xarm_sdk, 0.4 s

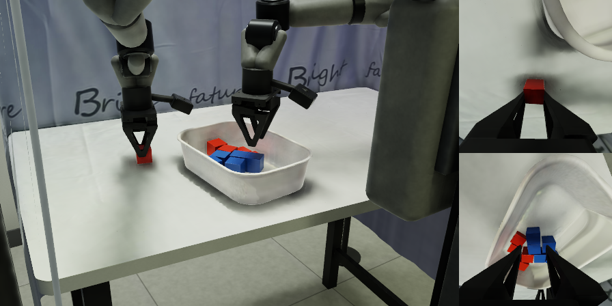R 305 80 75, -1 1 -100, -59 80 1, 44. L 469 254 29, 0 0 -100, -96 28 0, 30. Camera -378 548 390, 79 -47 -39, -51 -86 0
right.set_servo_cartesian([304.5, 79.5, 75.5, 179.3, -0.3, -143.5])
right.set_gripper_position(413)
left.set_servo_cartesian([468.7, 254.4, 29.2, 179.8, 0.1, -106.1])
left.set_gripper_position(281)

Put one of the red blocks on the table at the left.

right.set_servo_cartesian([303.7, 79.7, 75.0, 179.8, -0.1, -143.1])
right.set_gripper_position(422)
left.set_servo_cartesian([470.4, 254.3, 29.1, 180.0, 0.2, -106.1])
left.set_gripper_position(167)
